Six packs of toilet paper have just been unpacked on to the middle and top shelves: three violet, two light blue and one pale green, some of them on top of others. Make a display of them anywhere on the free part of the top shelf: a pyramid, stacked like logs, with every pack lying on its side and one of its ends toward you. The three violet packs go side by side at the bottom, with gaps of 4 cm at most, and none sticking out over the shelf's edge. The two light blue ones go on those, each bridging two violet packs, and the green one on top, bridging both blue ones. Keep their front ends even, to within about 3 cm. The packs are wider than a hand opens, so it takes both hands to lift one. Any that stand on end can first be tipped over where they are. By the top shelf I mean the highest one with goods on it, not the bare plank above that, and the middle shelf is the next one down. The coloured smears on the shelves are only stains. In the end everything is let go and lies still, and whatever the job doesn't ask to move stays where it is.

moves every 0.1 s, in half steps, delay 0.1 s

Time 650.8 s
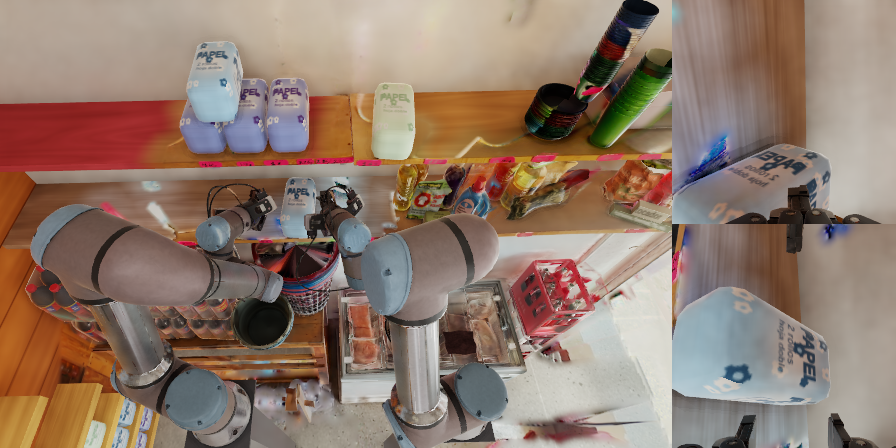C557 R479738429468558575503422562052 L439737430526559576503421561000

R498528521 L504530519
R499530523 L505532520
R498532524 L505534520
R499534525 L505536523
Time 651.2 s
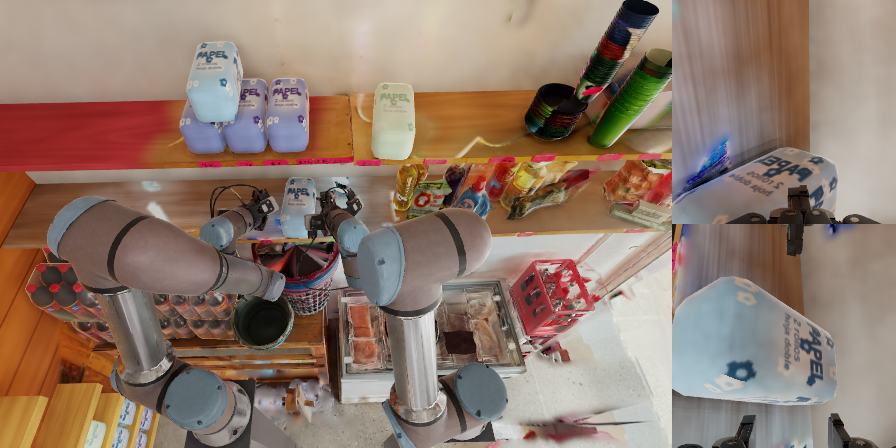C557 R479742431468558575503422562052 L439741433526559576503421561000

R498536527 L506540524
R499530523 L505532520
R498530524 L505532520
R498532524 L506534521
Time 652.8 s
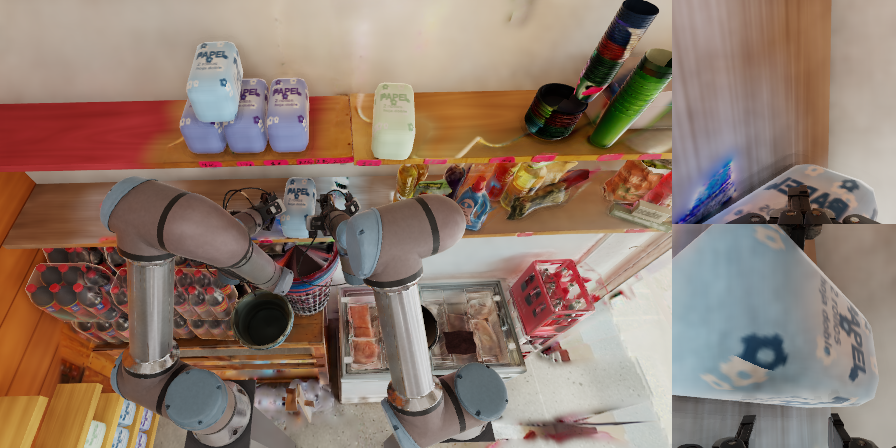C557 R477757441468558575503422562052 L442756442526559576503421561000

R497516514 L505518511
R495514513 L504518510
R497514511 L505516509
R497512511 L504514507
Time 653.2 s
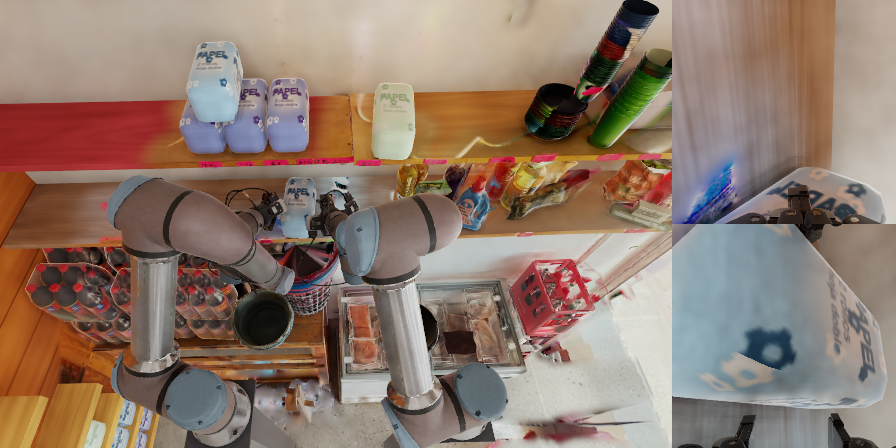C557 R477760443468558575503422562052 L442758444526559576503421561000

R495510510 L504512507
R495508510 L505510506
R494508508 L505510506
R496506507 L507508504
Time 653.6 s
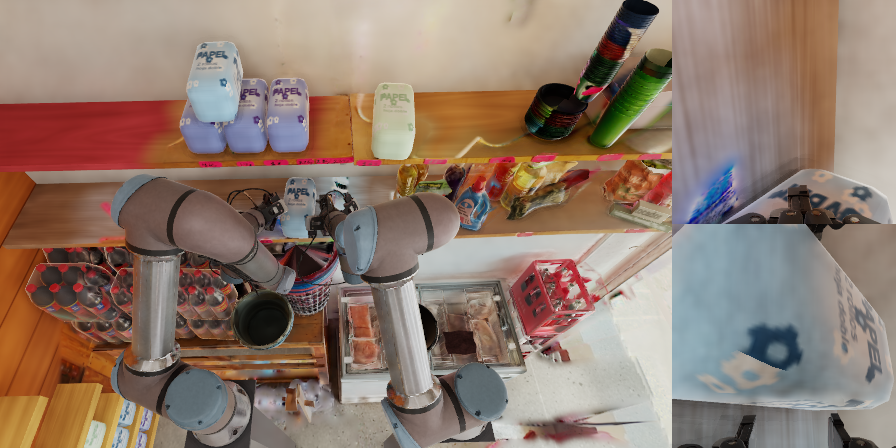C557 R477761444468558575503422562052 L443760445526559576503421561000

R494506505 L507508504
R494506505 L506506503
R493504504 L507506502
R493502504 L507504502
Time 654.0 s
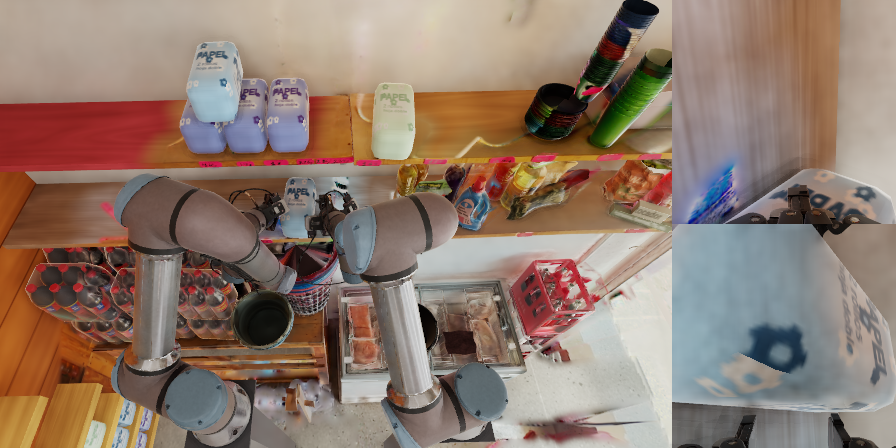C557 R476762444468558575502422562052 L443761445526559576503421561000

R491500503 L508502500
R491500503 L508502500
R490500501 L510500499
R490500501 L509500497
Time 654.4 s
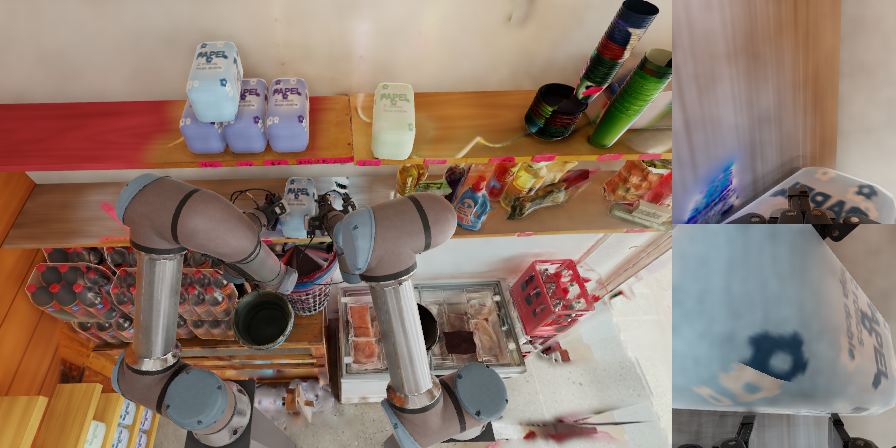C557 R475762445468558575503422562052 L444761446526559576503421561000

R490500501 L509500497
R490500501 L510500499
R492500500 L509500497
R492500500 L509500497
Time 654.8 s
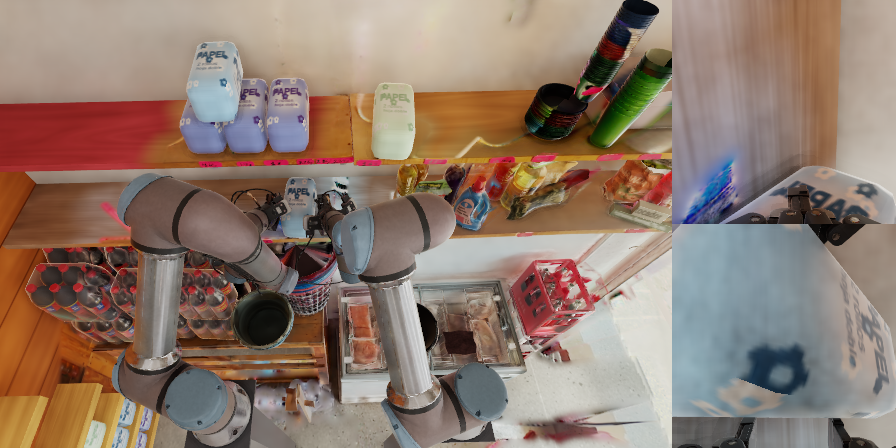C557 R475762445468558575503421562052 L445761446525559576502421561000

R492500500 L509500497
R493500498 L509500497
R493500498 L509500497
R492500497 L509502497
R492500497 L509500497
R492500497 L509500497
R492500497 L509500497
R493490490 L509492489
R494482481 L510484482
R495464469 L512466466
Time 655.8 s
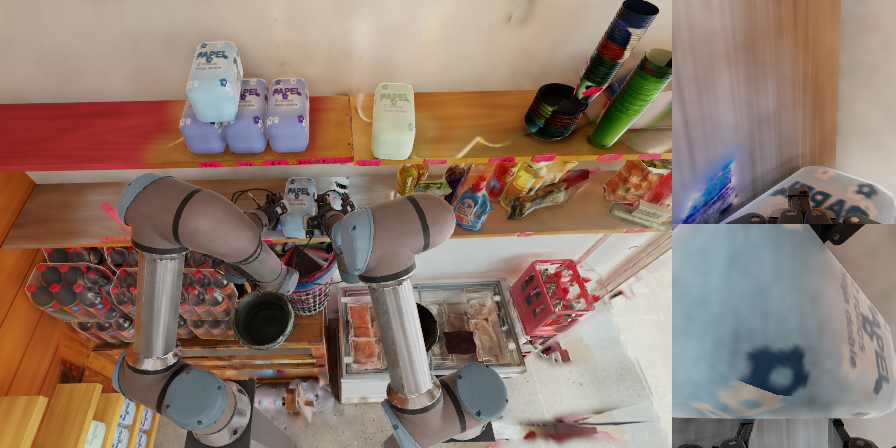C557 R475762445468558575503422562052 L445761446525559576502421561000

R497446456 L513448455
R498428442 L515430440
R501414431 L516416430
R501406422 L517408421499500499500
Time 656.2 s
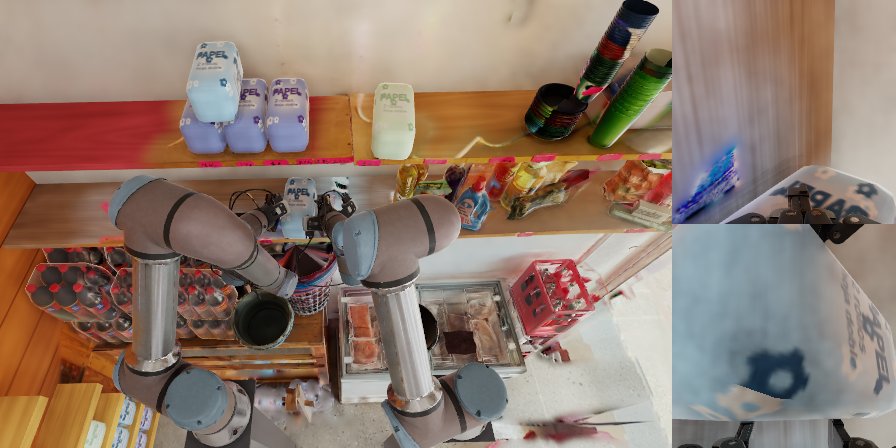C557 R476757440469558575503422562052 L445756441525560576502421561000

R501400419 L517404418
R501398417 L517402416
R501398417499496501500 L517402416
R503400418 L517404416
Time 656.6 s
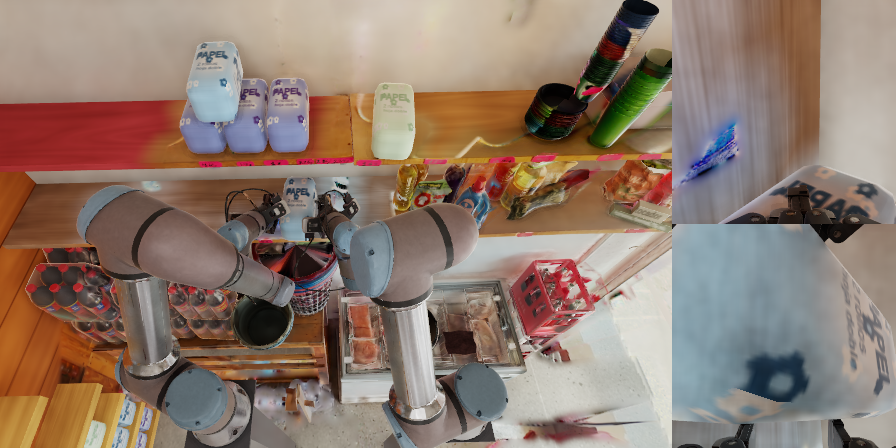C557 R477744430469558575503422562052 L446743431524560576502421561000

R501402419 L517406416497500500500
R501402417 L516406414
R501400417 L516406414
R501400411 L517404410
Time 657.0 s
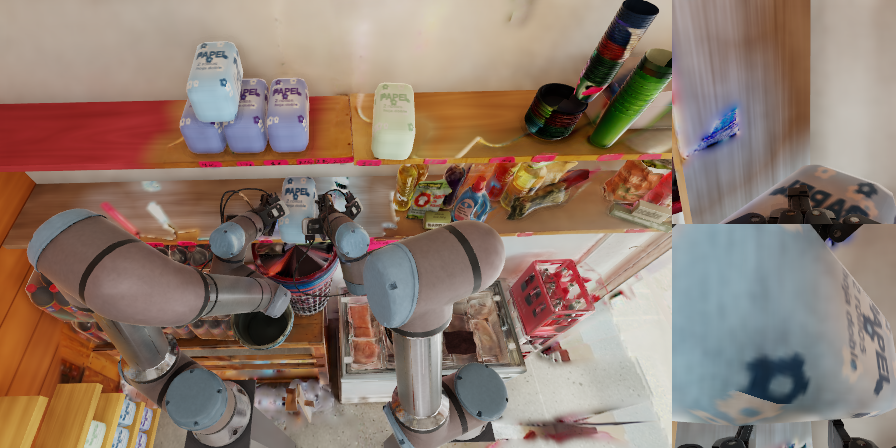C557 R478733421468559574502422563052 L447731421524560576501422562000

R503398410 L516404409
R502400408501496501500 L516406406
R503402410 L514408407
R500402409 L514408407499500499500
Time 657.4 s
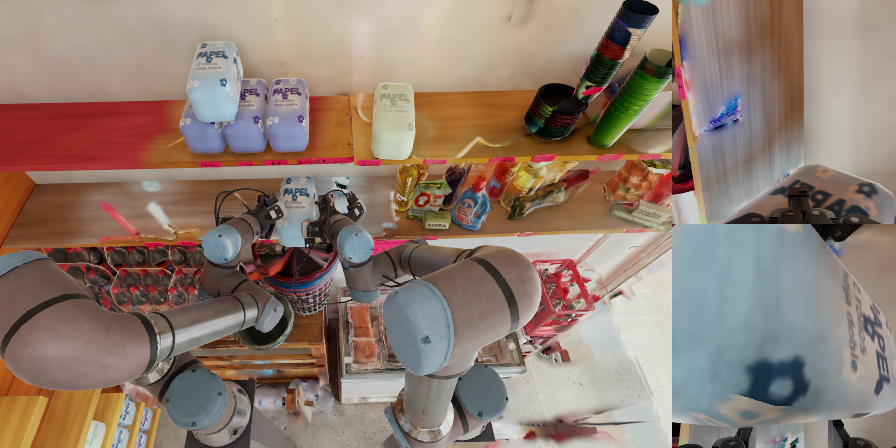C557 R479723412468559574502422563052 L449721412523561576501422562000

R502400408 L514408407
R501398414500496503500 L514404410
R501394417 L513402414
R500386426 L514394424
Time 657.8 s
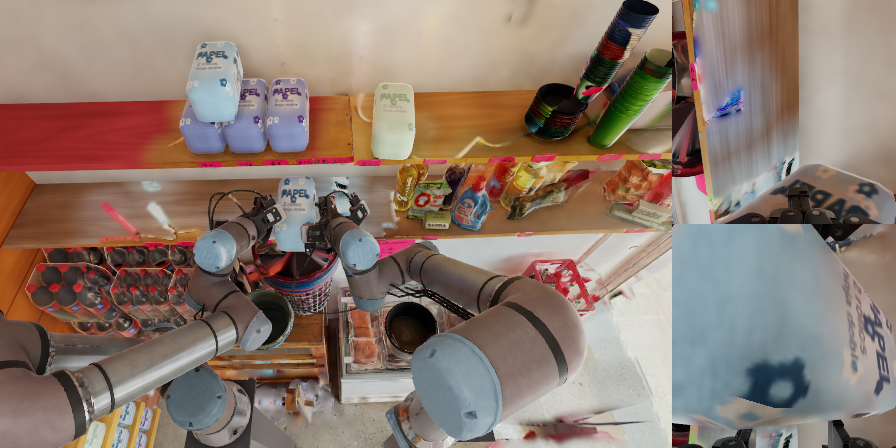C557 R480711401467559574501422563052 L450709401523561576501422562000

R501378436501496501500 L512386434501500499500
R500372453 L511380451
R498366466 L510374464
R496362481504496502500 L508370479
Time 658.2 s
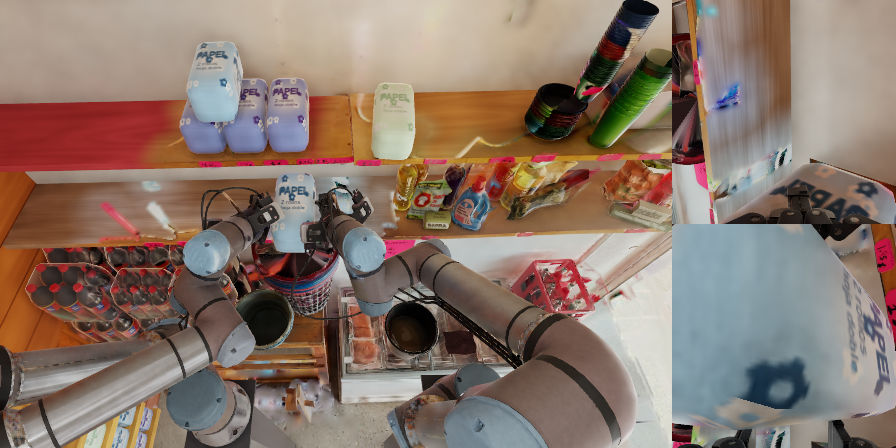C557 R481696393467559573501422563052 L451694393522560577500421562000

R496360493504496502500 L507368490501500499500
R496360501506494503500 L507368496504500499500
R494360505507494502500 L507370502
R494360508507494502500 L506370503507498499500
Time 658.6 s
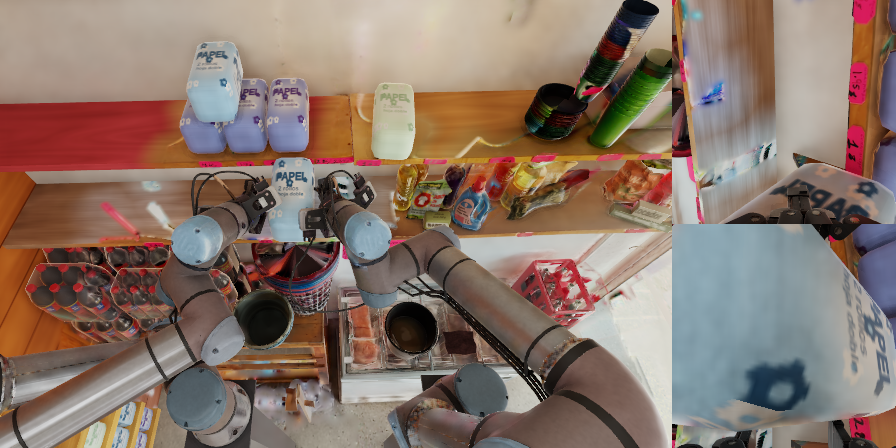C557 R481682393466558574500422562052 L451680392522560577500421561000

R493358510510494502500 L505368506507498499500
R491360514510494502500 L504370510508498500500
R491360517510494502500 L504370513508498500500
R491364528510494502500 L503374524508498500500
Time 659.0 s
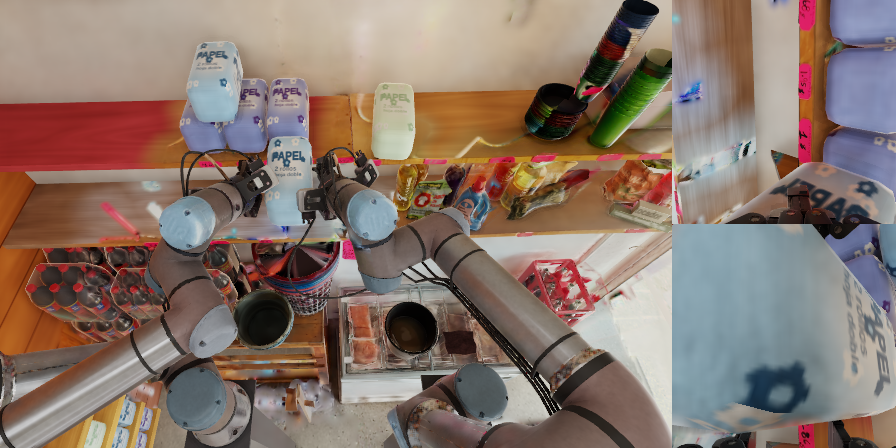C557 R481664395465555575499419559052 L451662393520556580498418558000

R490368539508494503500 L503378535506498500500
R488376552507494502500 L501386551
R487384565504494502500 L502394564
R488396575 L502406575
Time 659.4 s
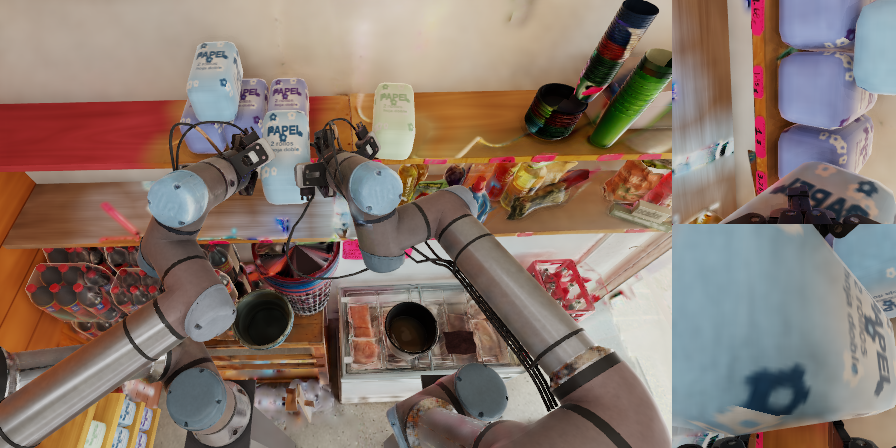C557 R480649400463553576498417556052 L450647398519554582498417555000

R488406580 L502416581
R489422576 L503432577
R489436568 L503446571
R490456548 L505464550
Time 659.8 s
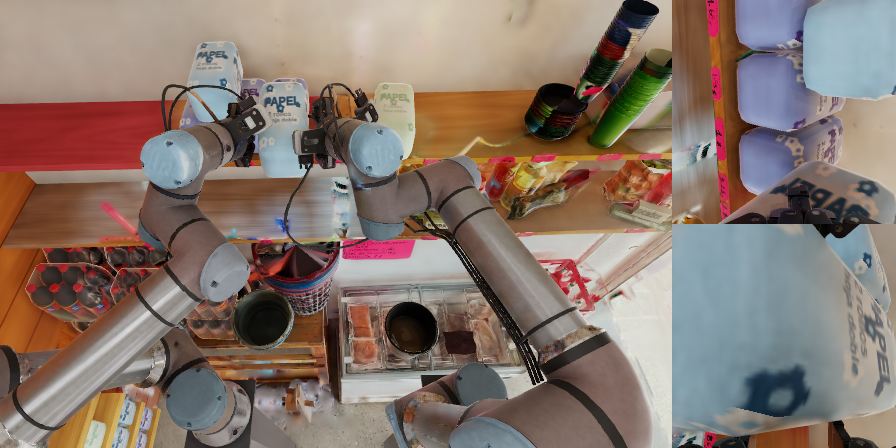C557 R480639410463553576498417556052 L450637408518554582498417555000

R492470529 L506480533
R492482515 L508490517
R493488504 L507498507
R492492500 L507500502
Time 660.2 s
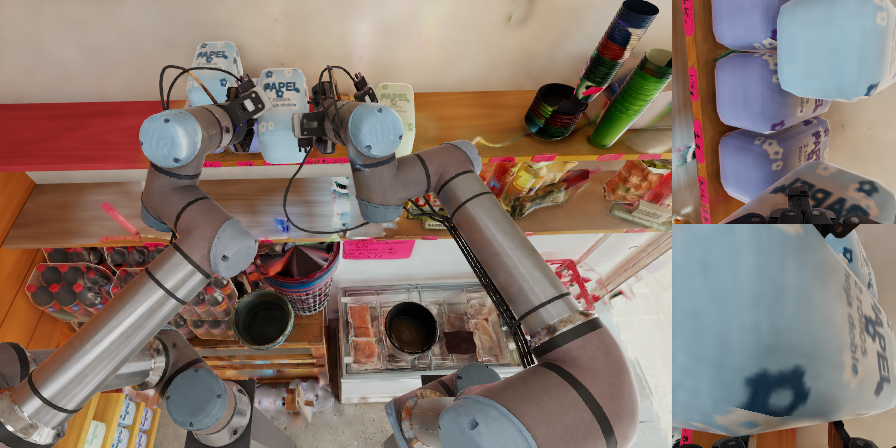C557 R480637414463553576498417556052 L449635412519554582498417555000

R493492498 L508502500
R493494496 L507502499
R493494496 L507502499
R493490507499498501500 L507498510
R492486518 L506494521
R491482528 L506490533
R492480535499500501500 L506488538497504500500
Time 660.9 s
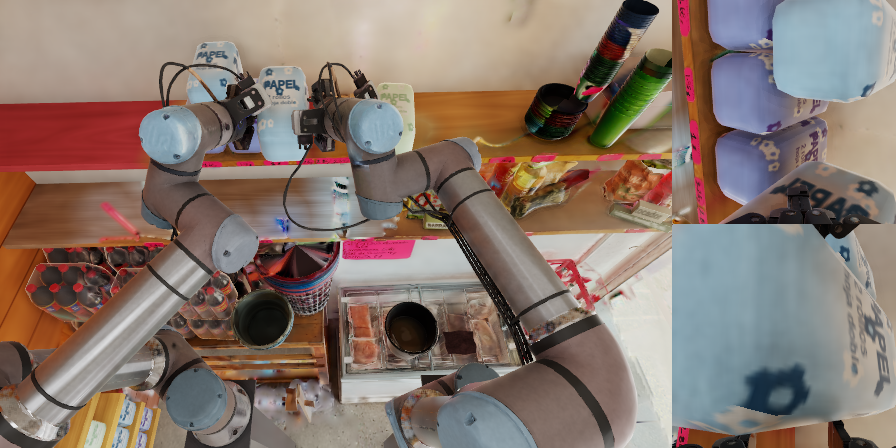C557 R479636416463553576498418557052 L449634414519554582498417555000

R492478538 L506486541
R490478539 L506486544
R492480535 L506488538
R490484536499500501500 L506492538496504498500
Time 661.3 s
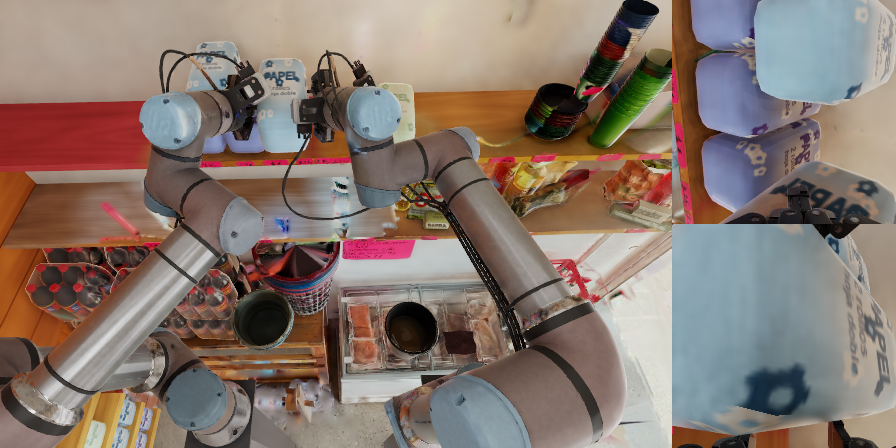C557 R479634421463554576498418557052 L449632419519555582498417556000

R490486536 L507494540
R490488539496500501500 L507498543
R490490542 L506498544
R490492542 L506500547496504498500
